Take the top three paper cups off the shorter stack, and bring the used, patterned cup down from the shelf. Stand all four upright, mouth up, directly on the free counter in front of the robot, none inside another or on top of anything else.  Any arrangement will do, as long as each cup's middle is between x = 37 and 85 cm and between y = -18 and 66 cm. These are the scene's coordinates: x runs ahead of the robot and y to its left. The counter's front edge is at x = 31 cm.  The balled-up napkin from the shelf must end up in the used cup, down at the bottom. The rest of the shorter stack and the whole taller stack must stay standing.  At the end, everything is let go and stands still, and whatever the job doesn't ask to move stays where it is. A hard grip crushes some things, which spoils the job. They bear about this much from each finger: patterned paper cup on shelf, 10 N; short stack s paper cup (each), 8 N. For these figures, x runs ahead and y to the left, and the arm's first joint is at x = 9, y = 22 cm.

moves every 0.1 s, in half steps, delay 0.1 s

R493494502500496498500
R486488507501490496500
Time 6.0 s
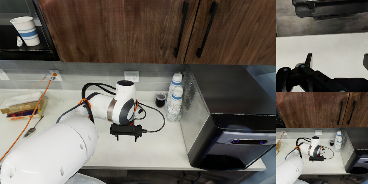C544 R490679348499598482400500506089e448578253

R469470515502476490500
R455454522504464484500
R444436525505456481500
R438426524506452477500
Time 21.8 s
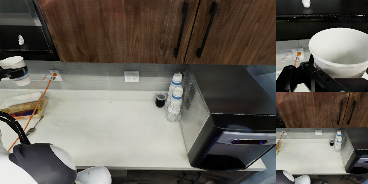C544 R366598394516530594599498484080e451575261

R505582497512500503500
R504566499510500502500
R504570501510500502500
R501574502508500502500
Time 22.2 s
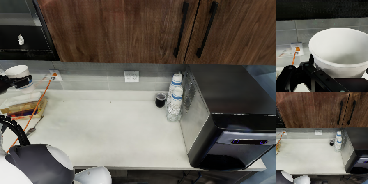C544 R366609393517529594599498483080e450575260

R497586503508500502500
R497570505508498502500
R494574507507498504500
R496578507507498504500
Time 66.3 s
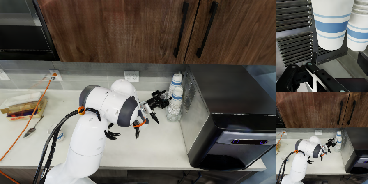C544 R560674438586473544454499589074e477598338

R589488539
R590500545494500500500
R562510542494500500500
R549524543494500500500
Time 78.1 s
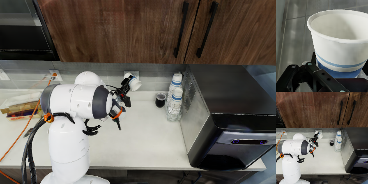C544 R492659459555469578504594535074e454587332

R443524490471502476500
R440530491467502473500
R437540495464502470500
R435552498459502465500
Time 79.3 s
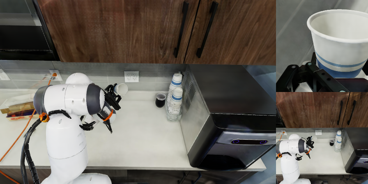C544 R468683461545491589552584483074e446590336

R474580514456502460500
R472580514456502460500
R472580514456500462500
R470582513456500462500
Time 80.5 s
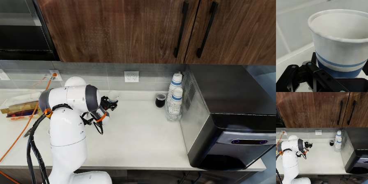C544 R455718464550520585583519447074e438604349

R483578512472498479500
R489560510481498485500
R494552509487500493500
R496544507491500496500
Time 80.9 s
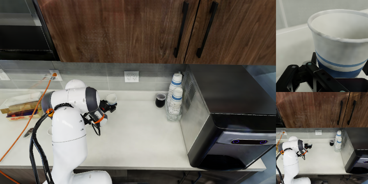C544 R453729465552524582584503446074e436611353

R497540505494500499500
R497534503
R498530501
R496524501
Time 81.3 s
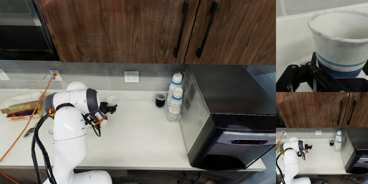C544 R453734466552525582584501446074e435615356

R496522501
R496520501
R498518501
R498512501
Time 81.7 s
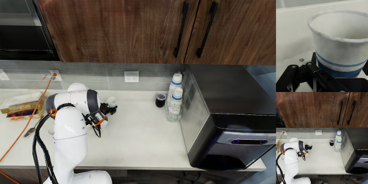C544 R453737466552526581584500446074e435617357

R496510499
R495510497
R495510495
R495510495
R497510497
R497508497
R497508497
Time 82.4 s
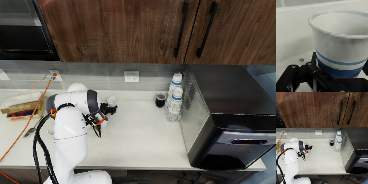C544 R453738466552525582584500446074e435618357

R497504497
R501494502
R503488505
R505488505
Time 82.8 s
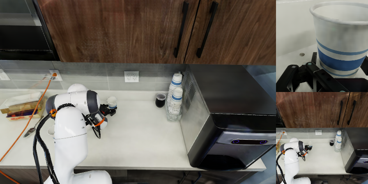C544 R452740466552526581584500446074e434619357

R506490501
R504492499
R505494497
R503494497
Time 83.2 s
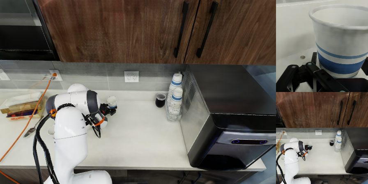C544 R452739467552526582584500446074e434619357

R503494497
R501496496
R501498496
R501500494
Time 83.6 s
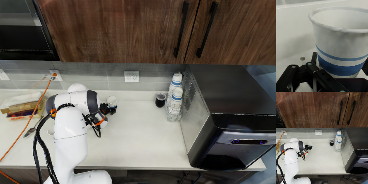C544 R452739467552525582584501446074e434619357

R501500494
R501500494
R499500496
hold
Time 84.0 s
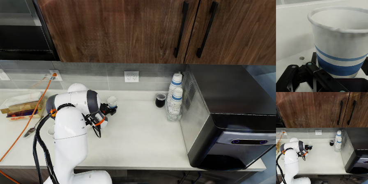C544 R453739466552526581584500446074e434618357

hold
hold
hold
R498500501498500500516
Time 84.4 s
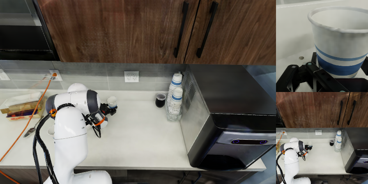C544 R453739466552526581584500446074e435618357

R498500501498500500516
R498500501498500500514
hold
hold
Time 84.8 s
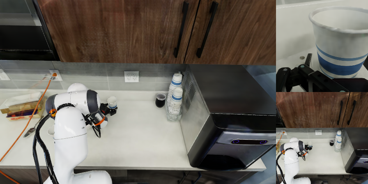C544 R452739466552526581584501446090e435618357

hold
hold
hold
hold
hold
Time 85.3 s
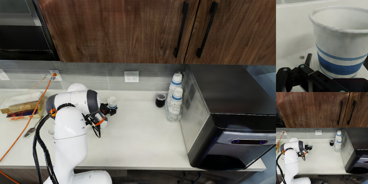C544 R452739466552527581584500446090e435618357

hold
R494496490
R488492481
R474484456
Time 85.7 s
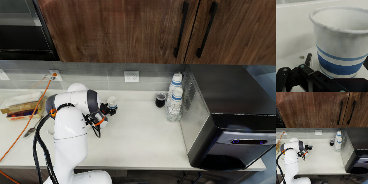C544 R452739466552527581584500446090e435617357

R461476435
R463472435
R463460425507500498500
R469452418511500499500
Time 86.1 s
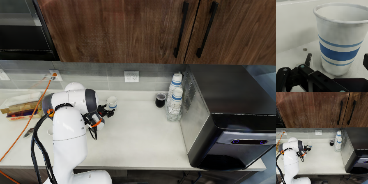C544 R447738459552529580584500446090e433614354

R481458434512500501500
R509450440521502507500
R536444447529504515500
R561438455538506522500
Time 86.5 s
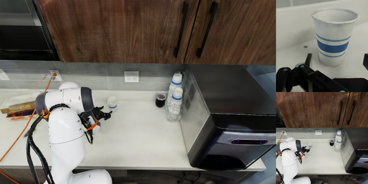C544 R444733450552527581584502445090e432608350

R573434462543504525500
R566444473538502522500
R567444478538500522500
R567442479541500525500
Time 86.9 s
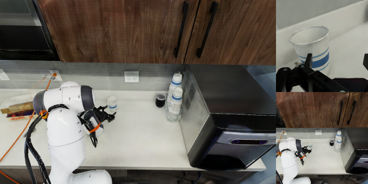C544 R455726445554519582580519443090e434603348

R556448483538500522500
R561446480537500524500
R564442481539500524500
R555446485536498521500
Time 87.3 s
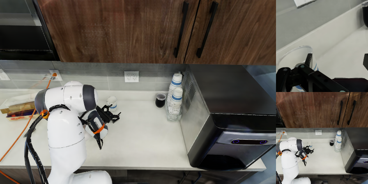C544 R465720442555511583575536445090e438600346

R562446484537498524500
R564442483541498525500
R555448485538498522500
R559448486538498522500
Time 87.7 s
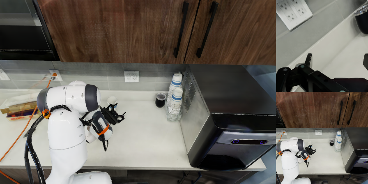C544 R475714439557503582569552450090e441598345

R561446486541498525500
R552452490536496521500
R558450490537496524500
R564448491541496525500
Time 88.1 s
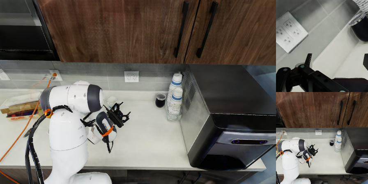C544 R485708436560496580562566457090e444597344

R553454493536496521500
R557454494538498522484
R561450495541498525484
R550456498536496521486
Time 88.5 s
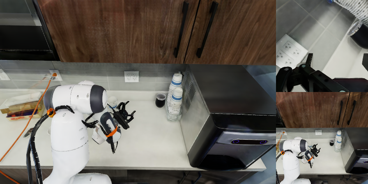C544 R496703434563490577553578467082e448596343

R558456498538496522500
R564454499542496523500
R551460502536496519500
R558460506538496520500
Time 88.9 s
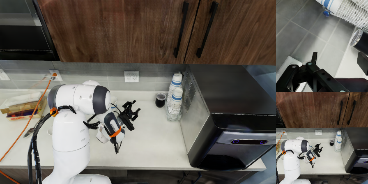C544 R506698433567485573543588479073e451595342

R566458510542496523500
R552464513536496519500
R560462515538496520500
R566460516542496523500
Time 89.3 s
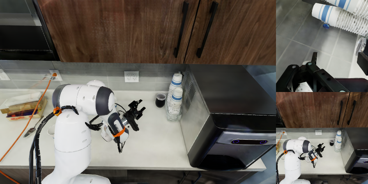C544 R515693431570480568533594493073e455595342

R553466517535496517500
R562466517538496520500e510510509
R567466519542496521500e512512509
R553474517534496519500
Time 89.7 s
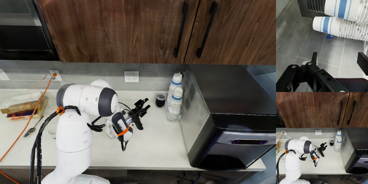C544 R525689431574476563524597508073e458595342

R563478520536498521500
R571480520539500524500
R559484519532500520500
R567484519536500521500
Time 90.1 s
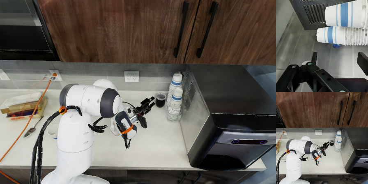C544 R535684432577474558515596524073e461595341

R569484519538500522500
R559488519533500518500
R557490520531500518500
R550494521529500517500
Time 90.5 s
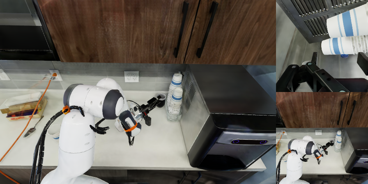C544 R544680432581473552506593537073e464595341

R546496522527500515500
R540498520525500514500
R532502520522498512500
R520506519517498508500
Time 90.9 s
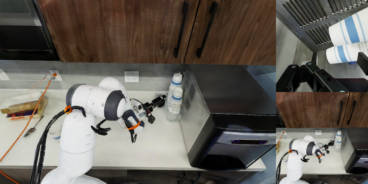C544 R551678432584474547501588547073e466595340

R516508520513498505500
R516508520513498505500
R518508519515496506500
R520508519515496508500
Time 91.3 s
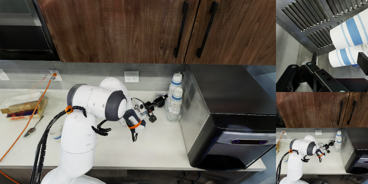C544 R554677432585474546498586551073e466595340

R522508518515498508500
R516508518513498505500
R510508519544486521500
R503512519577476538500
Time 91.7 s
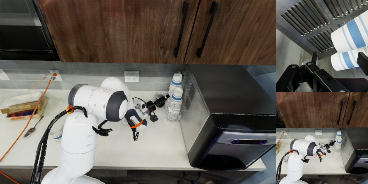C544 R556676432586475544495583556073e468595340

R501512519605468551500
R502510517618464558500
R502508517617464554500
R501504515609466550500
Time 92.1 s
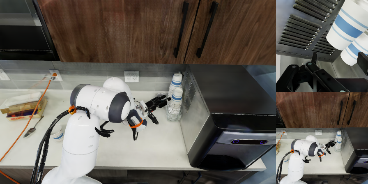C544 R557677433587477544469543585073e470596339

R500502516577474531500
R498502518546482515500
R498502518524488504500
R498502518515492499500
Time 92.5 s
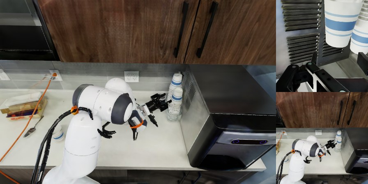C544 R557677432587477543457505590073e472596338

R498500518509492496500
R498500518509494496500
R498504516505494495500
R499508512
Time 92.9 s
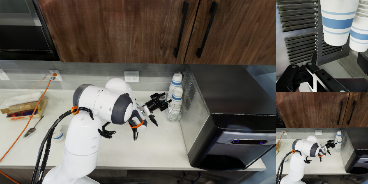C544 R557677433586475544455501589073e472596339

R500508508
R501504502
hold
R500496500
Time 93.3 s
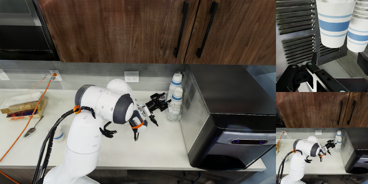C544 R557678435585474545454500589073e473598340

R500494498
R500496498
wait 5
R508496502
R515494506
R536492519
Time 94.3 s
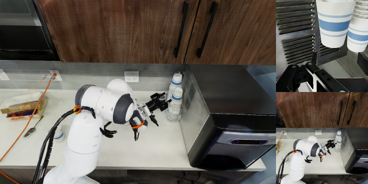C544 R557678435585473545454500589073e473598340

R556490530e538516497
R574492543e549524500
R587498548
R588504553
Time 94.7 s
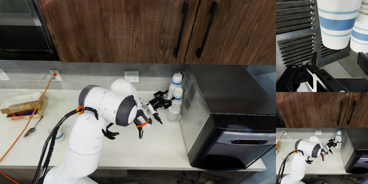C544 R564674438585473545453500588073e476599339

R583510556
R554516548
R543524544e539544516
R537532540e540546514
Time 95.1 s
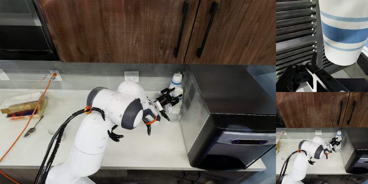C544 R576672443585473545453499588073e482603340

R531546532
R525552525
R514548520
R506546518
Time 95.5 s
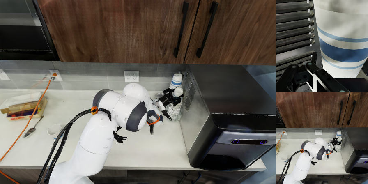C544 R580676445585473545453500588073e486607341

R503540513
R503536511e523528506
R502530509e524524502
R504528507
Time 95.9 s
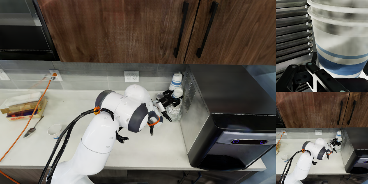C544 R580680446585474546453500588073e487610343

R504528507
R502524507
R500524506
R500524506
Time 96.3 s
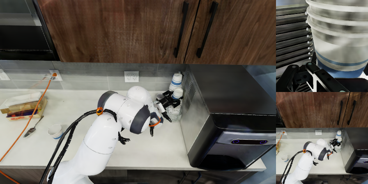C544 R580682447585474546452500588073e489611342

R501520504
R501518504
R501518504
R501518504
R501518504
R501518504
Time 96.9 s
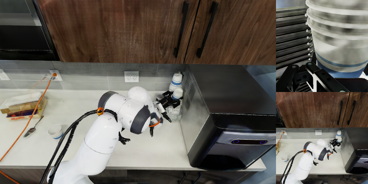C544 R580683447585473545453500588073e489612343

R499516504
R500516502
R500516500
R498516500
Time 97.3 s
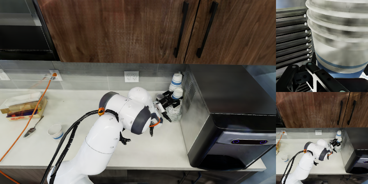C544 R580683447585472545454501589073e490613343

R498514500
R499514498
R499514498
R499514498
R499514498
R499514498
R499514498
R499514498
R499514498
R499514498
R498508500
R498502500
R499484498
R499466498
R499432498
R499398498
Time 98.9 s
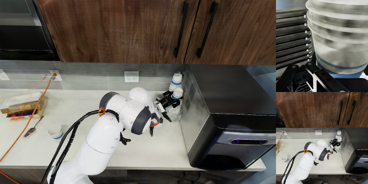C544 R581683448585473545454501589074e490613343

R497364495
R496342493
R489342487498502501500
R480350481494502499500
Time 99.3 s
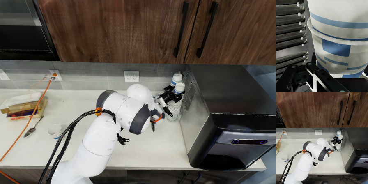C544 R582669450585473545453501588074e488607340

R461378476483502492500
R447402474475502484500
R441428473471502483500
R440444475473500483500
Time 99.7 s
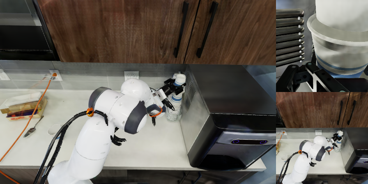C544 R579655450584472546455511588074e485599335

R446452476479498485500
R454452478483498485500
R460452478485498486500
R464452479487498486500
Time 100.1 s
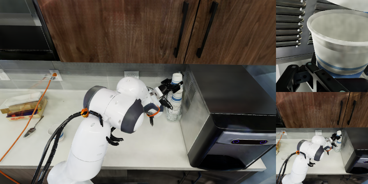C544 R573653450582472549456523587074e482596333

R466450479489498487500
R466450479489498487500
R468452478493498488500
R475454477496498491500
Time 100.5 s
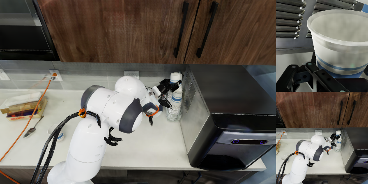C544 R571652450581472551457531585074e481594332

R479456476498498493500
R483458477500498494500
R484458480
R484460480
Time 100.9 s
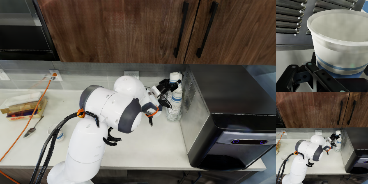C544 R570651450581472552457533584074e480593331

R484460480
R486460482
R489466487
R494478490
